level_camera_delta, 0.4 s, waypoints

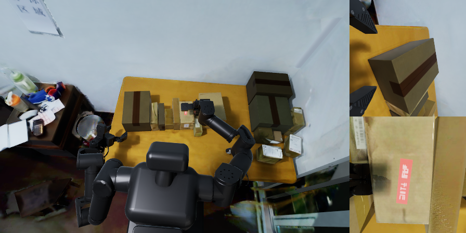R 178 1210 697, -1 97 25, -5 -25 97, 0. L -331 1146 536, 29 61 74, 94 -1 -35, 108. Camera 1259, 2 88 48, 100 -2 0

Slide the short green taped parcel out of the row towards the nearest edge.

R504504442488500500500
